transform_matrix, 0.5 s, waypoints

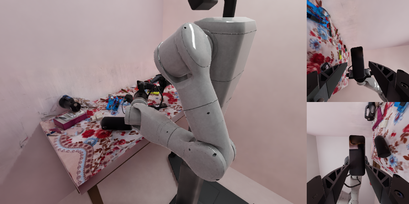R 324 -23 213, 9 100 0, 3 0 -100, 42. L 336 48 217, 67 -74 -1, -8 -8 99, 69. Camera -222 554 579, 59 -63 -51, -73 -68 -1
right matrix: 0.996 0.034 0.088 0.324 -0.088 0.001 0.996 -0.023 0.034 -0.999 0.005 0.213; gripper: 0.042
left matrix: 0.737 -0.076 0.672 0.336 0.667 -0.083 -0.741 0.048 0.112 0.994 -0.010 0.217; gripper: 0.069

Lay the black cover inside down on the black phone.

right matrix: 0.995 0.035 0.089 0.323 -0.089 0.010 0.996 -0.019 0.034 -0.999 0.014 0.216; gripper: 0.000
left matrix: 0.715 -0.025 0.699 0.346 0.699 0.000 -0.715 0.009 0.018 1.000 0.017 0.217; gripper: 0.068
